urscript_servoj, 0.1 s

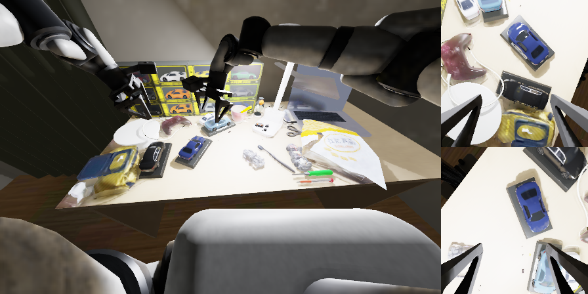R joints -86 23 -62 -91 19 14 -86, 449 100 187, -23 26 -94, 71 70 2, 82. L joints -87 84 -66 -106 34 33 -75, 440 305 211, 14 -35 -93, -92 -39 1, 89. Torso joints 440. Base. Camera 65 61 419, 70 0 -72, 0 -100 0
servoj([-1.5037, 0.3958, -1.0780, -1.5954, 0.3298, 0.2461, -1.5025]) # right
rq_move(24) # right
servoj([-1.5265, 1.4639, -1.1548, -1.8471, 0.5905, 0.5808, -1.3173]) # left
rq_move(2) # left
set_torso([0.440])
set_base([0.000, 0.000, 0.0000])

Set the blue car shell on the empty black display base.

servoj([-1.4831, 0.4742, -1.0707, -1.6237, 0.3783, 0.2473, -1.5030]) # right
rq_move(23) # right
set_base([0.000, 0.000, -0.0014])
